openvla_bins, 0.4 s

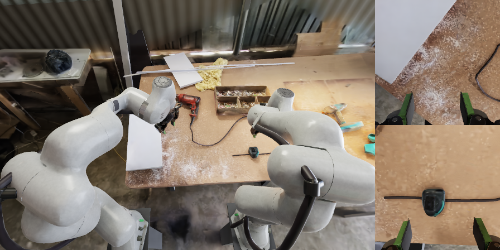R 410 54 1083, 3 54 84, 99 -14 6, 79. L -100 14 1007, -4 50 87, 69 -61 38, 60. Camera 1112, -3 -55 -84

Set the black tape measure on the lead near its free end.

128 128 128 128 128 128 229 128 128 128 128 128 128 174
